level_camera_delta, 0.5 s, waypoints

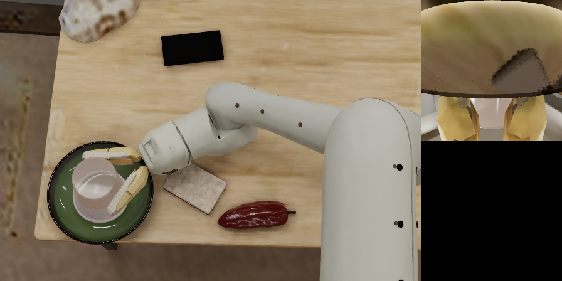R -198 997 268, -89 1 -45, 45 0 -89, 97. Camera 1089, 0 94 33, 100 0 0

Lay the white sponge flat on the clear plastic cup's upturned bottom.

R548443513509490500505
